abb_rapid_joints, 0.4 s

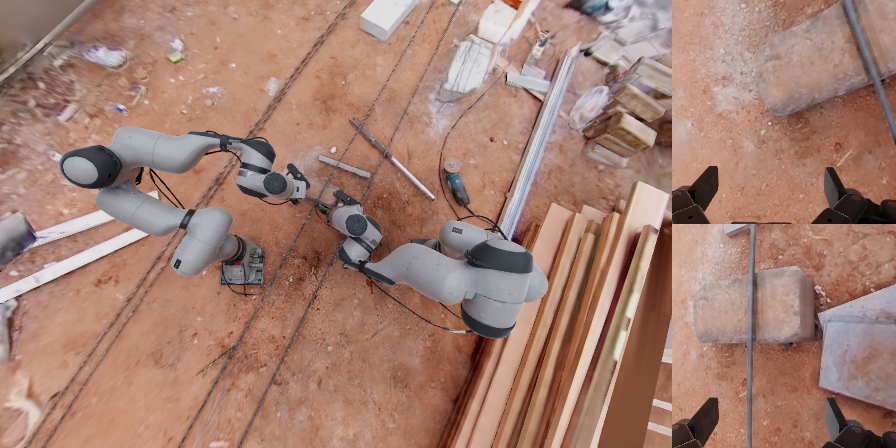R joints 159 31 -74 -143 38 169 82, 169 56 159, 38 30 -88, -37 -82 -44, 89. L joints -117 -60 68 -162 77 103 -56, 262 238 168, 30 10 -95, -70 -65 -29, 89. Camera -122 12 1138, 23 0 -97, 1 -100 0
T_ROB_R: MoveAbsJ [158.5,30.9,-74.3,-143.0,38.3,168.7,82.0], vmax, fine, tool0;
T_ROB_R: g_MoveTo 88.8;
T_ROB_L: MoveAbsJ [-116.6,-60.3,67.8,-162.2,76.7,102.5,-56.4], vmax, fine, tool0;
T_ROB_L: g_MoveTo 89.2;

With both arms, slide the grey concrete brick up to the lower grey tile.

Stop;
